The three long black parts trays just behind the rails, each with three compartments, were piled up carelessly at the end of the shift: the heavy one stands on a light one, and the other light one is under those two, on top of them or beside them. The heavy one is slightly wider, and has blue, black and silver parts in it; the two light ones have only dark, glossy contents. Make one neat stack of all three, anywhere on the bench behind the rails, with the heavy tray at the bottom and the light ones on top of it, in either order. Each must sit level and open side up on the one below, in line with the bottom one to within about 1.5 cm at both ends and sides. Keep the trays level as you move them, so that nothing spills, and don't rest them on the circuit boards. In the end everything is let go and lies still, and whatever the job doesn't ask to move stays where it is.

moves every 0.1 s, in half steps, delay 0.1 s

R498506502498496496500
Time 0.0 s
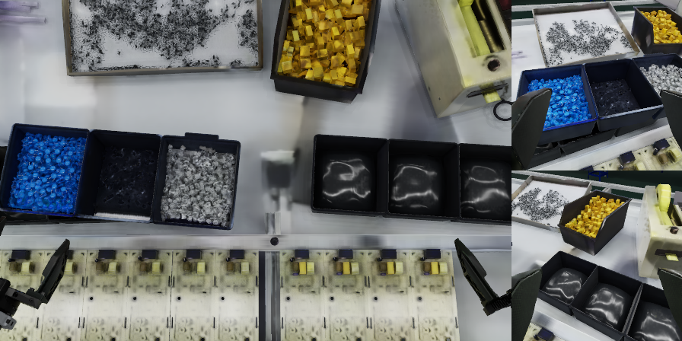C576 R567658271460525588591503541082e559669203 L429663270535527590594496465082e442674207

R498512502497492492500
R497526506492484485491
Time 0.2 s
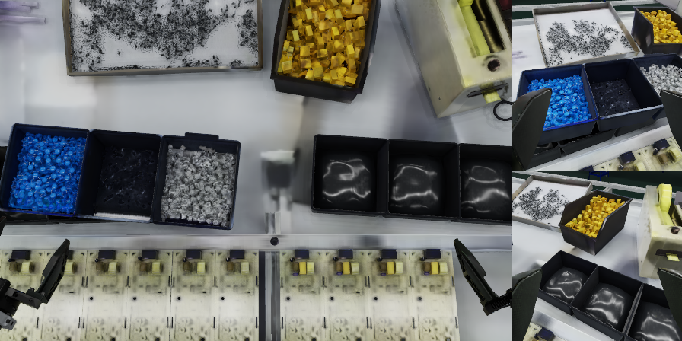C576 R566659271459526587591502542082e559669203 L429663270535527590594496465082e442674207

R495536509490478479491e532476482
R491548513485470472486e545466485
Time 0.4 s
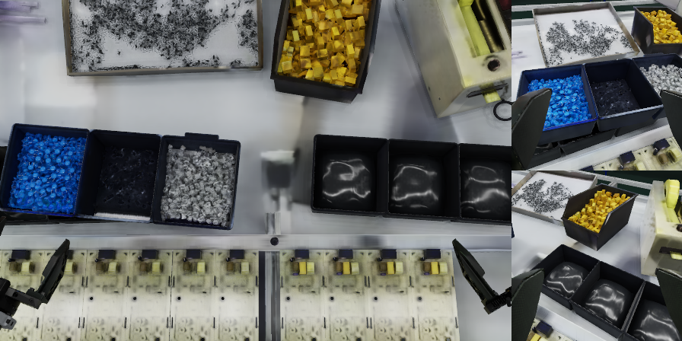C576 R566661271456531585589499546076e560668202 L429663270535527590594496465082e442674207

R486554516483462470490
R484556518484460468485
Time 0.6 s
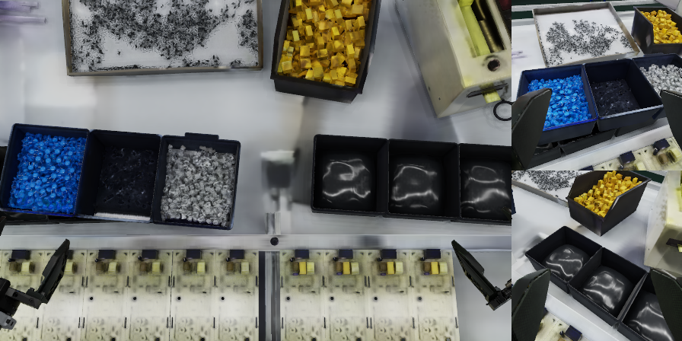C576 R566666272452539578584494554068e564665201 L429663270535527590594496465082e442674207

R488560515482460466490
R491562513482462464486e539460522
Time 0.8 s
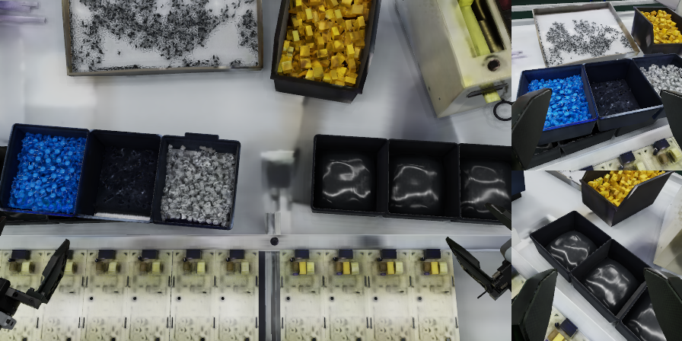C576 R564671274446548570575490565059e567663203 L429663270535527590594496465082e442674207

R494560515482462464490e539456528
R491560513482460466488
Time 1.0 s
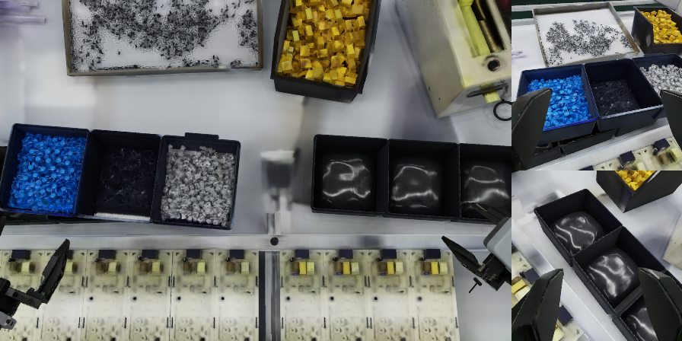C576 R564676275445559560566486574050e570660205 L429663270535527590594496465082e442674207

R488558515482462468493
R495560513482462464494
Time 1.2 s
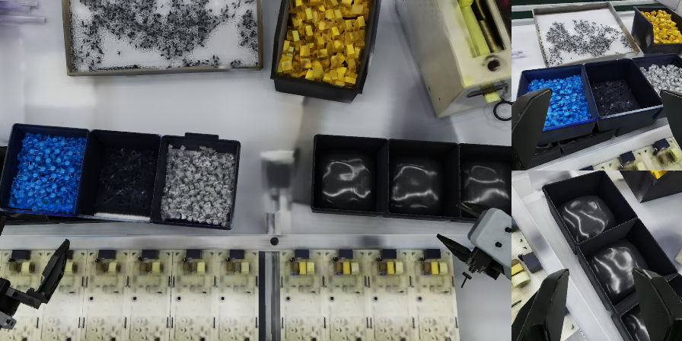C576 R562681276444566550555484582043e573657208 L429663270535527590594496465082e442674207

R497562512482462462500e512470555
R499562512480462462500e508470557
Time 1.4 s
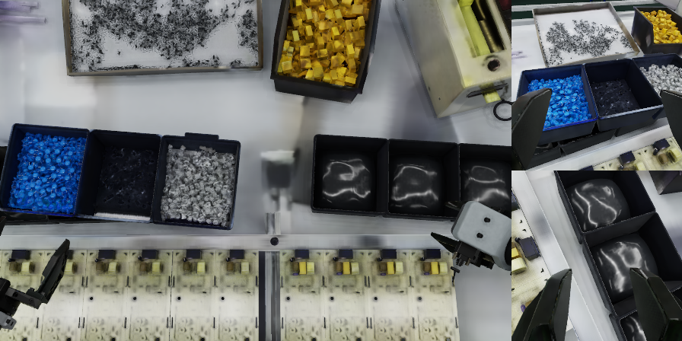C576 R561687278446575539542484589040e574655213 L429663270535527590594496465082e442674207

R499562512480462462500
R497558510482466468500
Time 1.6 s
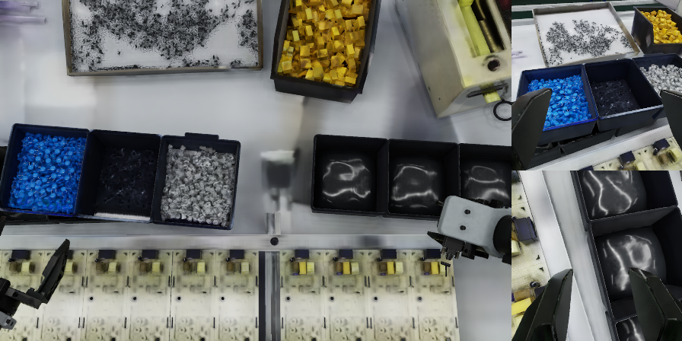C576 R560692279451582528529485594039e574653218 L429663270535527590594496465082e442674207

R503550508485470470500
R505536506487480477500
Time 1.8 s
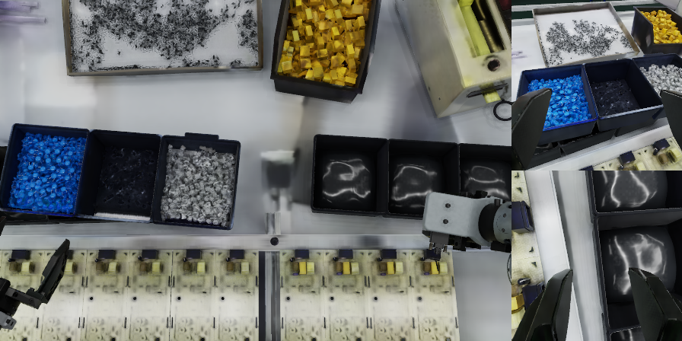C576 R559697280456588519517488598039e573652224 L429663270535527590594496465082e442674207

R505522506492486485500
R505508506497494492500e502486516
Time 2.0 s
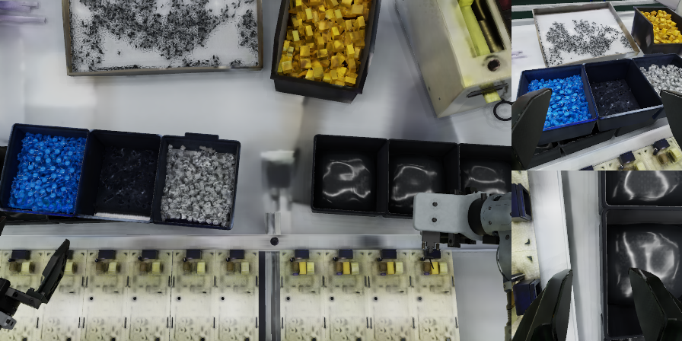C576 R559700280461591513510491599039e572652227 L429663270535527590594496465082e442674207

R503498508e505486509
R501492510
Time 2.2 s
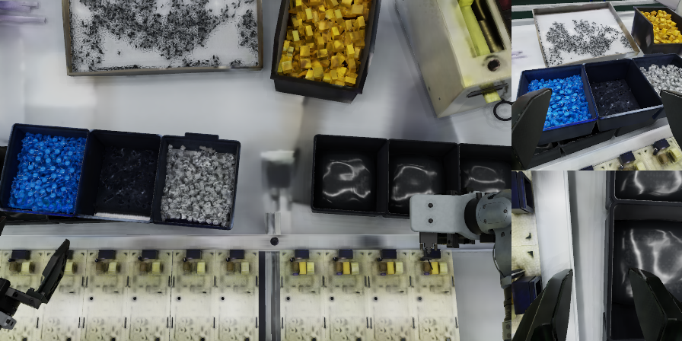C576 R560702279464593510507492599039e572652228 L429663270535527590594496465082e442674207

R499492512
R501492510
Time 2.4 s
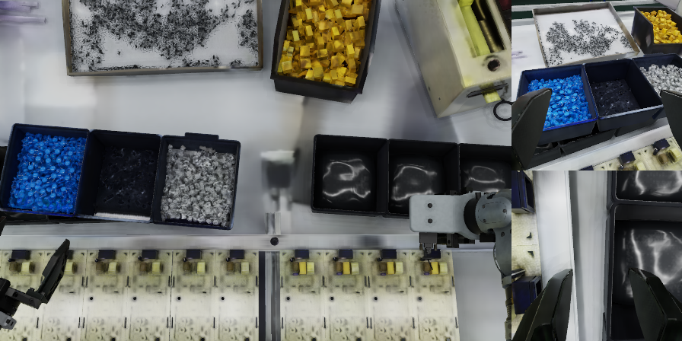C576 R559702279464593509507493599039e572651228 L429663270535527590594496465082e442674207

R501492510
R501492508
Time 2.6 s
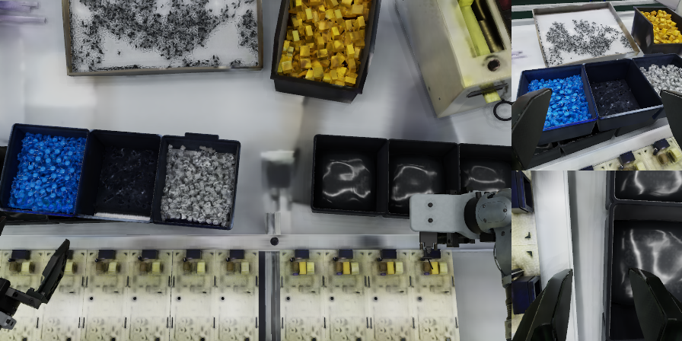C576 R560702279464593510507492599039e572651228 L429663270535527590594496465082e442674207

R501492508
R501492506
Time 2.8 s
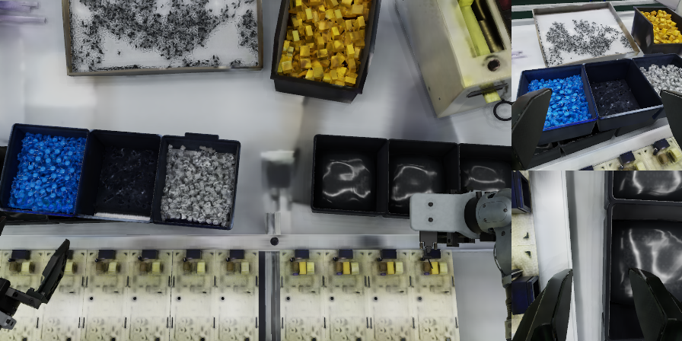C576 R560702280464593510508492599039e572651228 L429663270535527590594496465082e442674207

R500494504
hold
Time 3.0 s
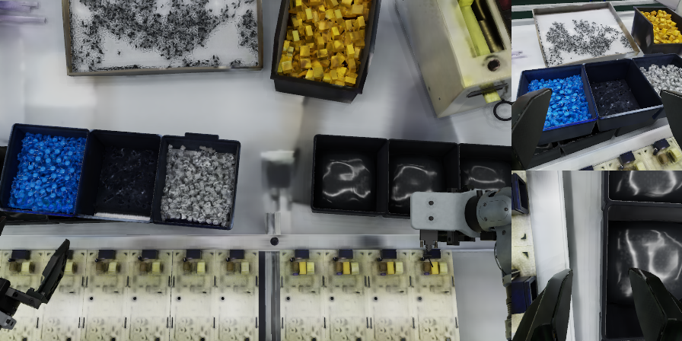C576 R560701280463592511508491599039e572651228 L429663270535527590594496465082e442674207

hold
hold
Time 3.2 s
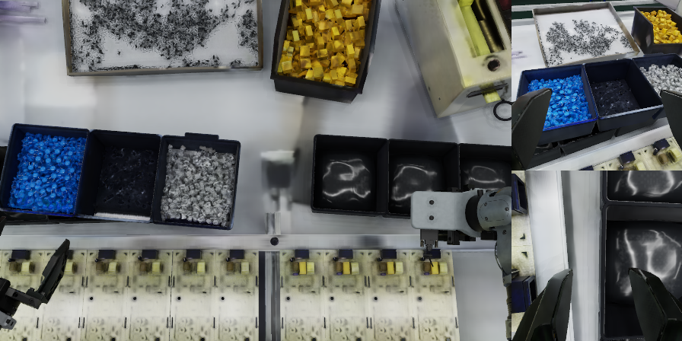C576 R560701280463592511508491599039e572651228 L429663270535527590594496465082e442674207

hold
R500510502500500500493
R502520502500500500493
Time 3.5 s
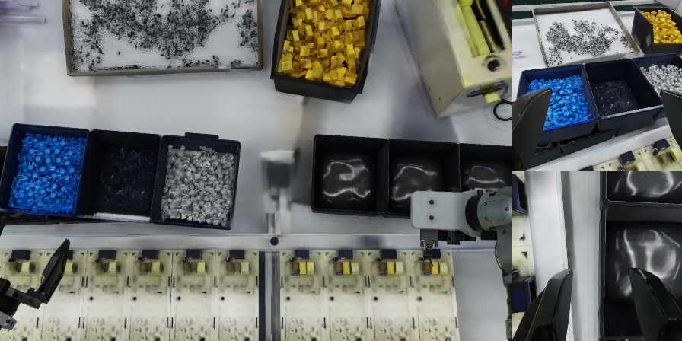C576 R559701281463592511508491599038e572651228 L429663270535527590594496465082e442674207

R502540504500500500483
R502556504500500498487 Le492494483
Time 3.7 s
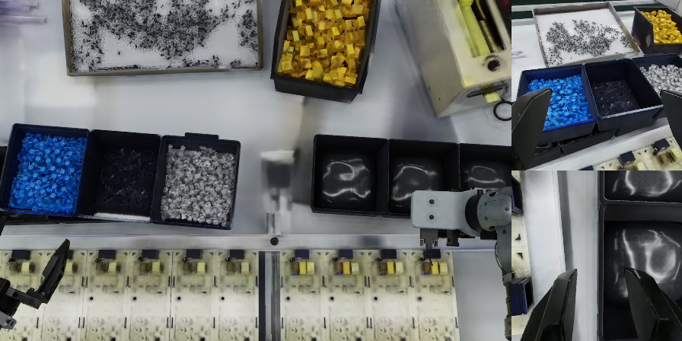C576 R560702281463592512509490599030e571651229 L429663270535527590594496465082e442674207

R502554504498500498487 Le490492479
R504544500498498496493 L504496502
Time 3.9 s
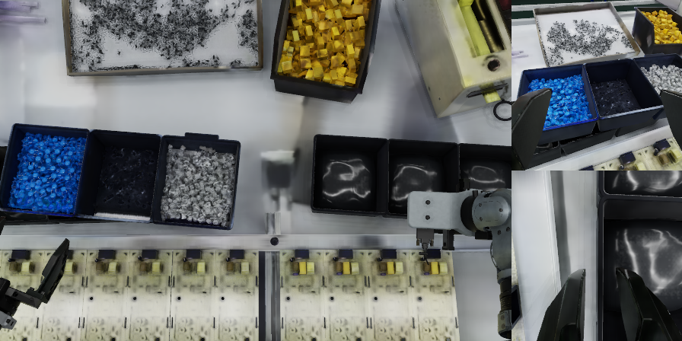C576 R559707282463592513509490599019e570652230 L429663270534527590594496465082e441674206

R504526498498498496482 L504498504502506504500
R502516496498498498485 L504504502499508508500
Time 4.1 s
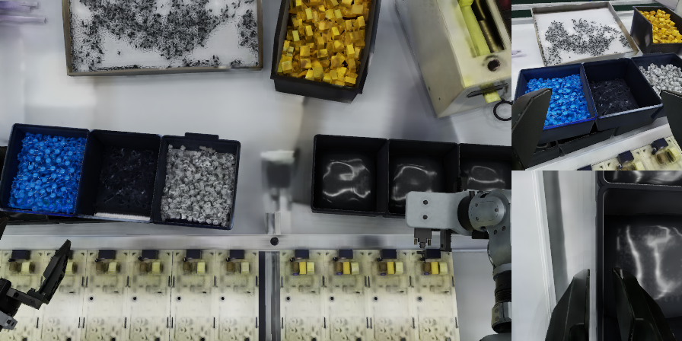C576 R560709282463592513509490599010e568653232 L429663270535526590593496464082e441673204

R500508496 L508514503494520517491
R498508496 L513520505490528523491e465472478
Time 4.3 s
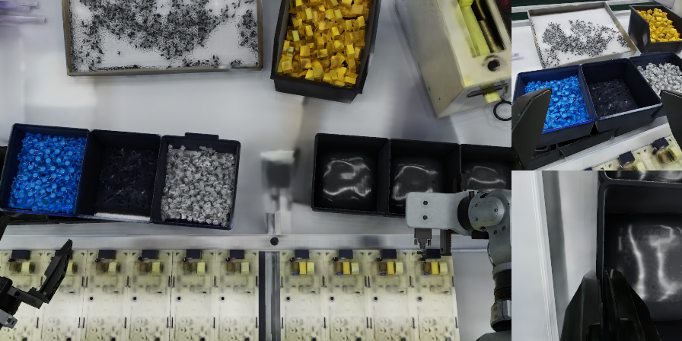C576 R560710282463592513509490599003e568653232 L430663270538527588592498461080e440673204

R497502494 L519528506487536530486e455464479
R497498494 L527530507487544532491
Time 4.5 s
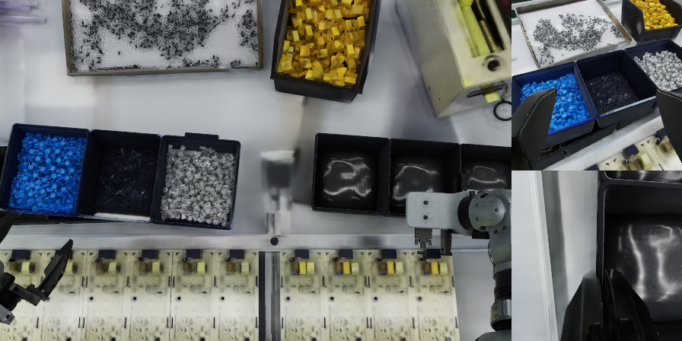C576 R560710282463592513509490599003e568653232 L431665271543534583588504453072e437670203

R498476498 L529530511487546532486
R498456500 L525534509486546534490
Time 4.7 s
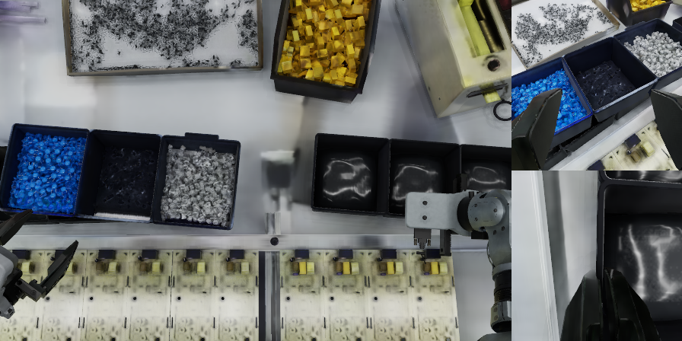C576 R560710282464592512509491599003e568653232 L433667271551542575580510441064e433667203

R497422510502504500497 L523536508486546534486e455450509
R492398519504506502497 L523536508486546536490e455446513
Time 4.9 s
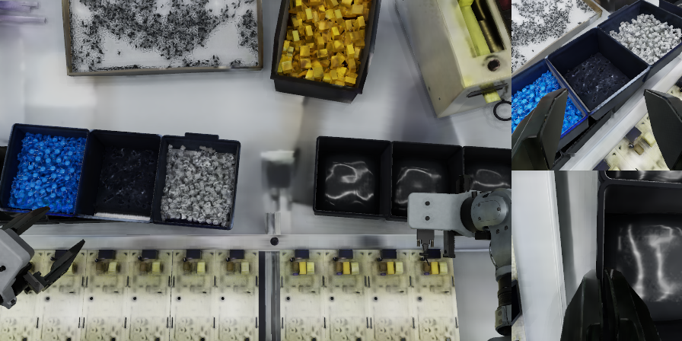C576 R561706281465593510509493599003e570652231 L436670272556551565569515429055e430664204

R490378523504508504497e528442499 L525532507486546534488
R491370525504510504497e525432507 L525532509487544530493
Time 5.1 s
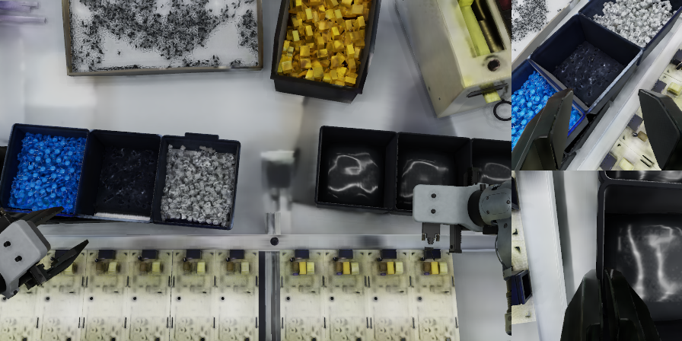C576 R561698282465593511511492599003e572648230 L438673273559561554555519419047e426659206

R490368523502510504497 L521532508487544532494
R484376518501510506497 L519536506486544534500e476446539
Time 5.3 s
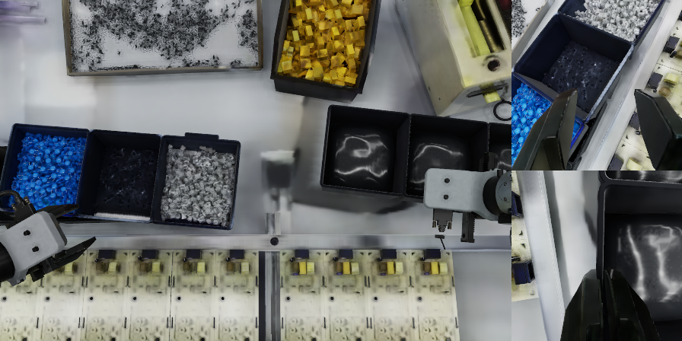C576 R561686285466593514514491599003e574642231 L440675274560568543541520411042e424656210

R491388527500516504497 L519536506486546536500e479440543
R496398535502522502497 L523536506485546532500
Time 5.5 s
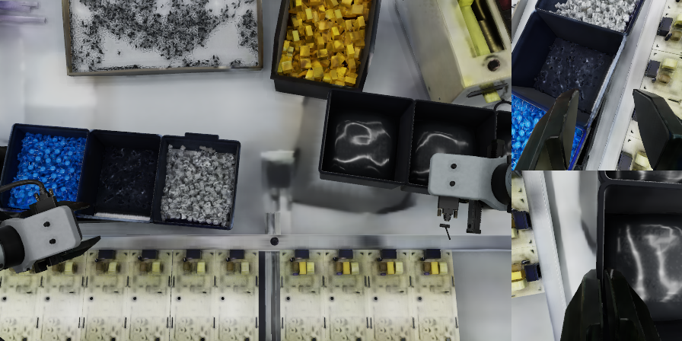C576 R560676287465593514517491598003e575638233 L442678274556577531525520405040e422652214

R498426538500524502497 L525532505487540526500
R504454536498528500497 L516532502487534526500
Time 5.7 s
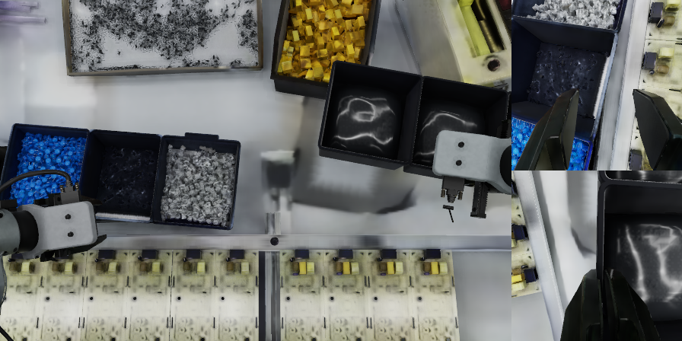C576 R559666290466592518522489597003e574633236 L444680275553583520509518402040e421648219

R501478530496522500497 L506526499490524521500e499474530
R503488526498518500497 L502520502493516513500e498472520
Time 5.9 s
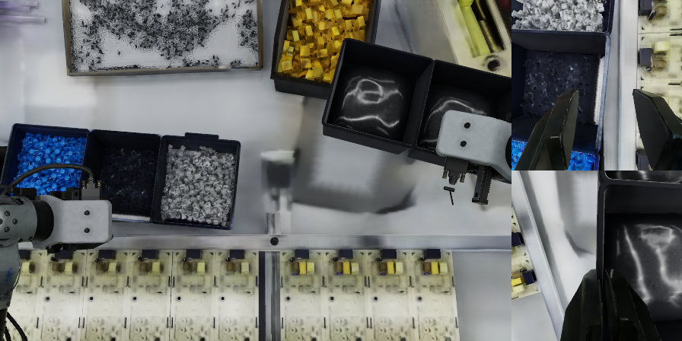C576 R559663293467592519529491595003e572630238 L446682276547587511496515401040e421647223

R504494516500510500497 L500512500496506504500
R503494510502506500497 L504504502
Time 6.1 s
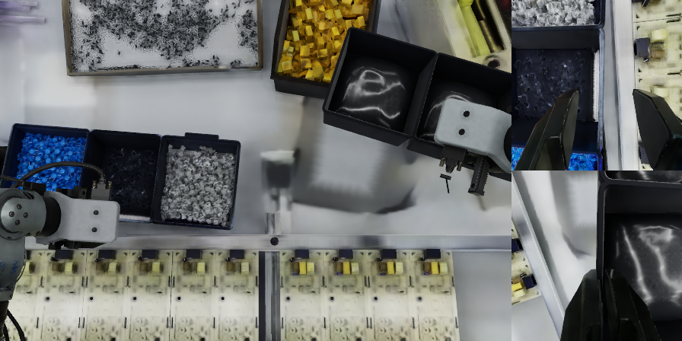C576 R558662295468593519533492594003e571629240 L446684275543590507490512401040e421645224

R503492508 L498496504
R501492508 L499492506504496496500
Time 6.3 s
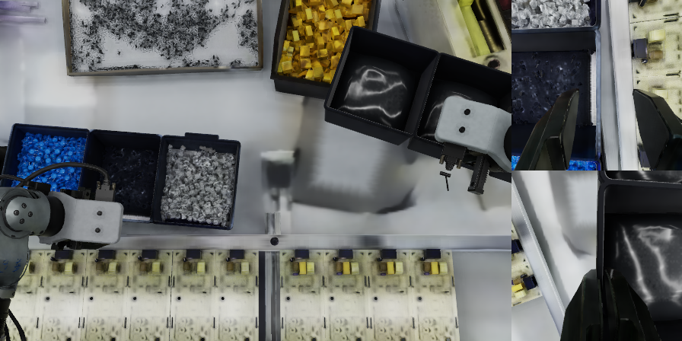C576 R559663295468593519535493593003e571629240 L446685275543590505489511401040e421645225

R501490508 L501492508504496496500
R501490508 L499492508504496496500
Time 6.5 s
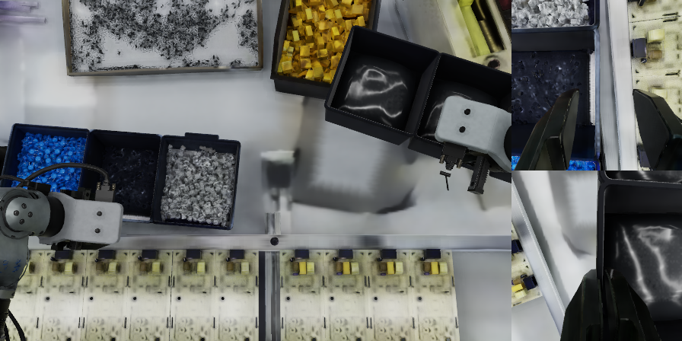C576 R559663295468593519535493593003e571629240 L446685275543590505489511401040e421644225

R501492506 L499492508504496498500
R500496504 L499494506
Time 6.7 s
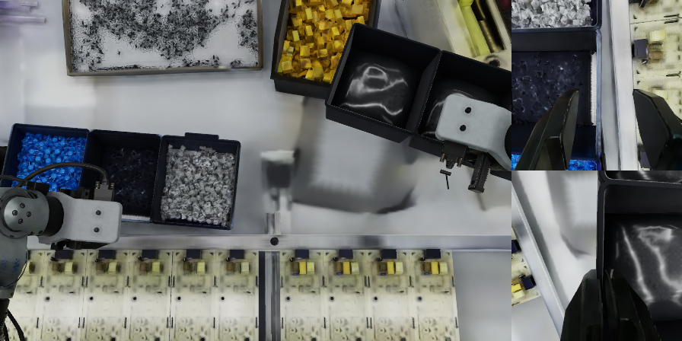C576 R559662295468593520535492593003e571629240 L446685275544590506490511401040e421644225

R500496502 L500494504
R498496502
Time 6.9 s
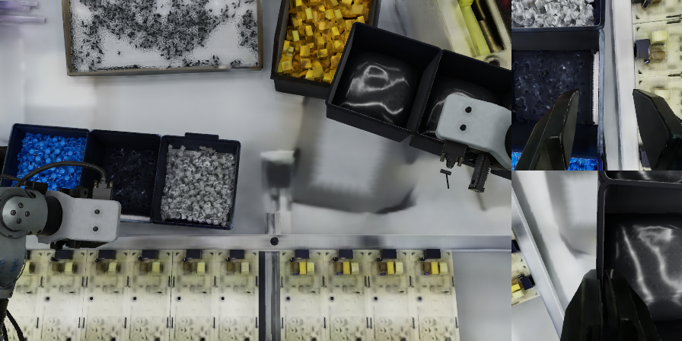C576 R559662296468593520535492593003e571629240 L446685276544590507491512401040e421644225

hold
hold
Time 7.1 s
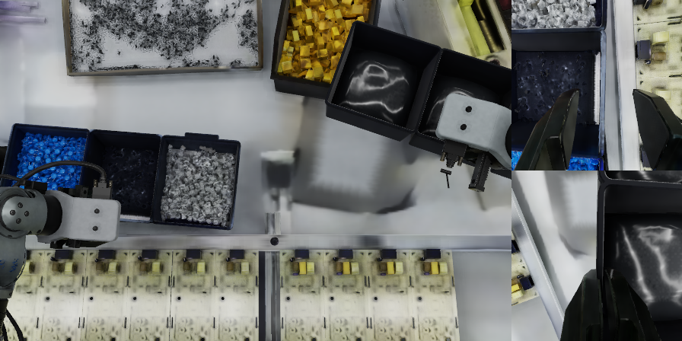C576 R559662296468593521535491593003e571629240 L446684276544589507491512401040e421644225

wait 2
L500508500500500500495
L500516502500500500495
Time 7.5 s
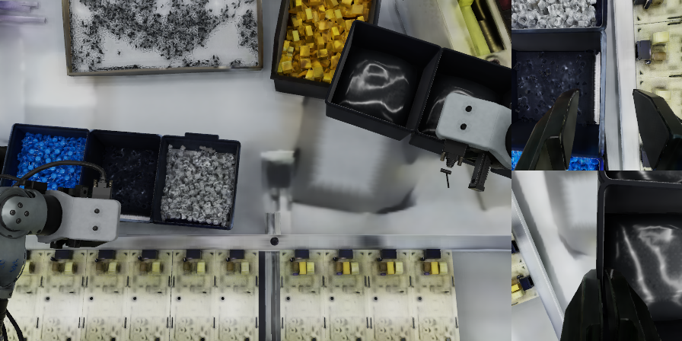C576 R559662296468592521535491593003e571628240 L446684276544589507491512401039e421644225

L500534504500500500489
L501548506498500500491
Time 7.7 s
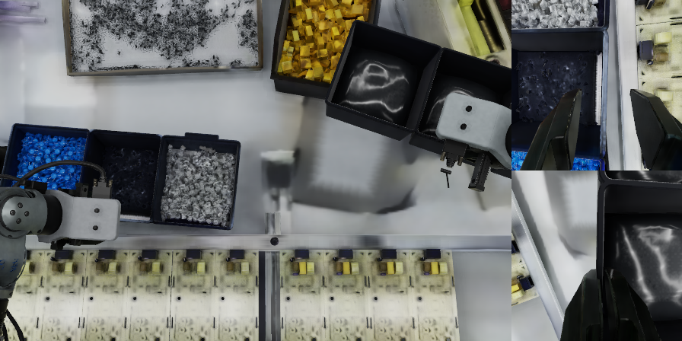C576 R559662296468592521535491593003e571628240 L446685276545589508492513401034e421645225

L501556506498500500486e507512511
L499556506500502502490e507510511
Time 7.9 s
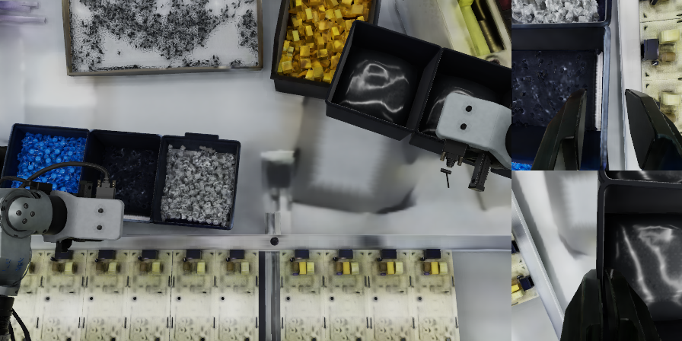C576 R559662296468592521535491593003e571628240 L446689277545589508492513401026e422646225

L498548502498502502491
L502538500498502500495
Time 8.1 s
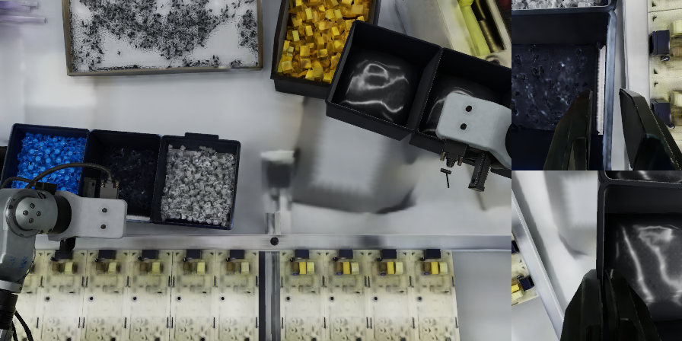C576 R559662296468592521535491593003e571628240 L446693278544589508492513401019e423647226

L502522500498502500483
L502512498498502500485
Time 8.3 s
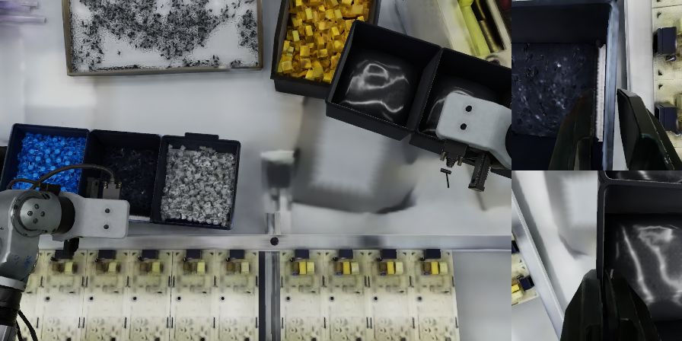C576 R559662296468592521535491593003e571628240 L446696278545589508492513401010e423648227

L502506498
L502504500
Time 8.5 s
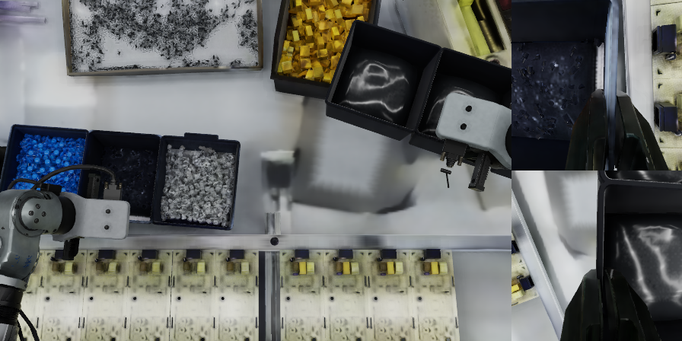C576 R559662296468592521535491593003e571628240 L446696278544589507491512401004e423648227

L502504500
L502504500
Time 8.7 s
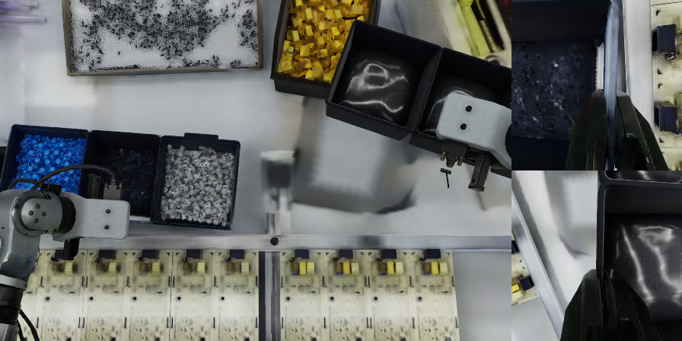C576 R559662296468592521535491593003e571628240 L446696278544589507491512401004e423648227

L502498500
L502490500e494482501
L502474500e492472499
L502458500
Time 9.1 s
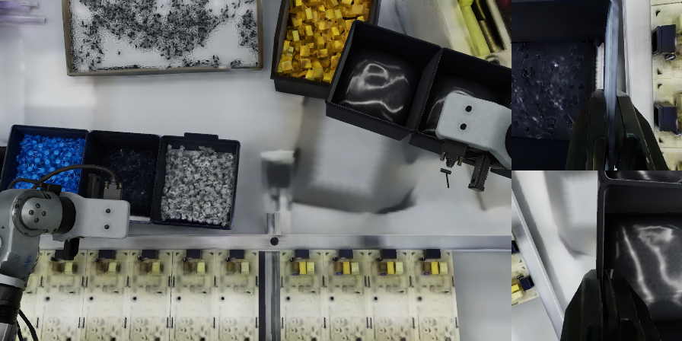C576 R559662296468592521535491593003e571628240 L446696277544590507492511401003e423647227

L502452504
L505450509508502497498
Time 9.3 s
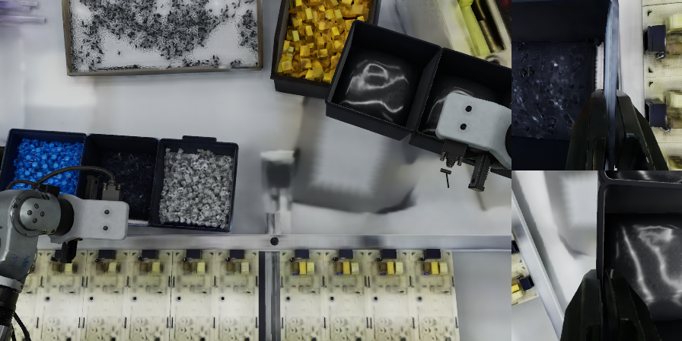C576 R559662296468592521535491593003e571628240 L445695276543590504492508401004e422645227

L508458517512502497498
L509460523514504496498
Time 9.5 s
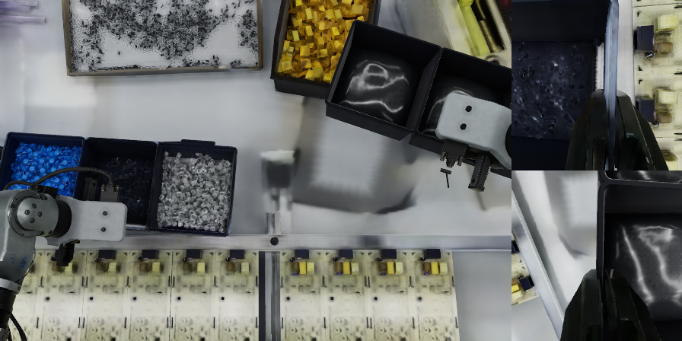C576 R559662296468592521535491593003e571628240 L445694274542591501492505400004e422644227

L509464527516504496498
L509464527516502496498
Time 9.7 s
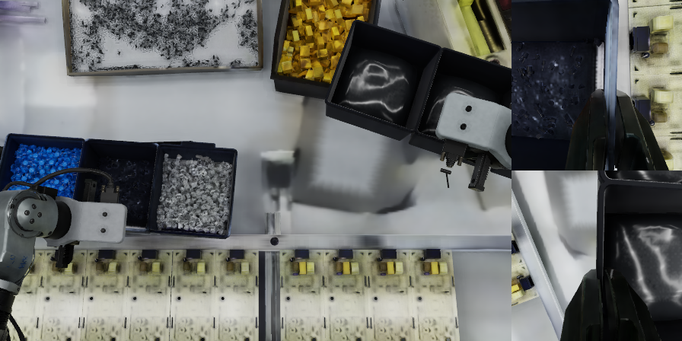C576 R559662296468592521535491593003e571628240 L445694274542591500492504400004e422644227

L509466527518502496498
L509466527518502496498
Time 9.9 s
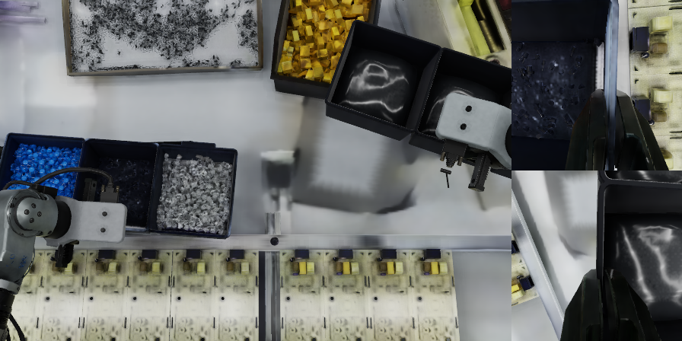C576 R559662296468592521535491593003e571628240 L445693274542591501492504400004e422644227

L507468525515502494498
L506478517510502497498
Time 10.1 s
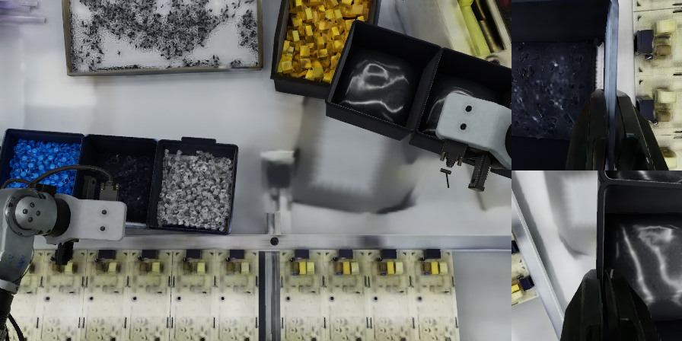C576 R559662296468592521535491593003e571628240 L446691276543590504492508401004e422643227

L503490508
hold
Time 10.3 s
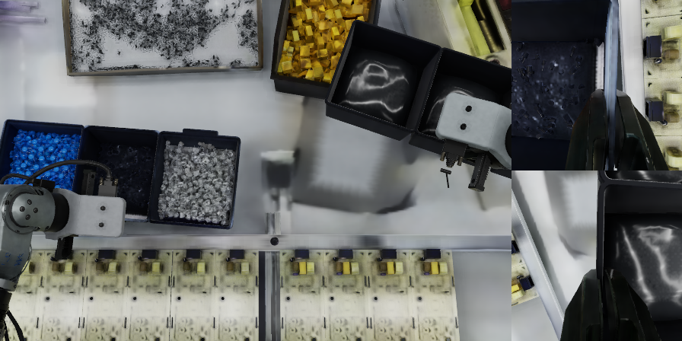C576 R559662296468592521535491593003e571628240 L446689277544589506491512401004e422643227

hold
hold
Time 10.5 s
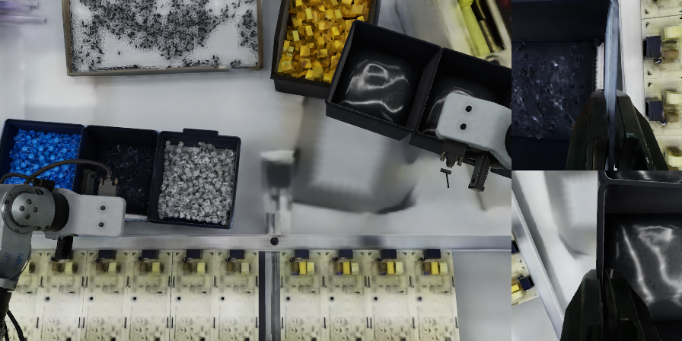C576 R559662296468592521535491593003e571628240 L446689277544589506491511401004e422643227

hold
L504498502
L508494501
